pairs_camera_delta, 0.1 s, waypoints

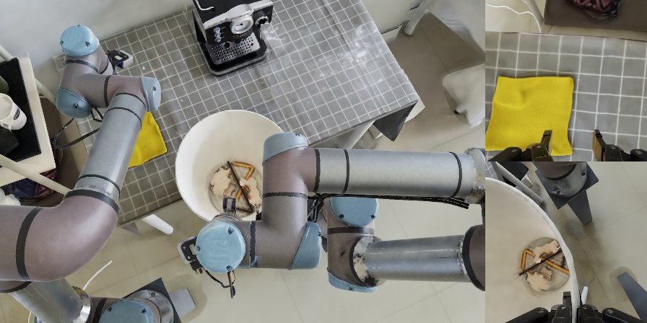R -29 141 949, 1 3 100, -7 100 -3, 5. L -355 -166 1226, 3 33 94, -46 -83 30, 48. Camera 1983, 0 -26 -96

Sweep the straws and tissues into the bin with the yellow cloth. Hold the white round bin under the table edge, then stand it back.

R: position x=+10 y=-116 z=+32 rotation rx=+0.0 ry=+4.5 rz=+16.4 grip=-5 | L: position x=-2 y=-1 z=-4 rotation rx=-0.4 ry=+0.1 rz=-0.2 grip=+1
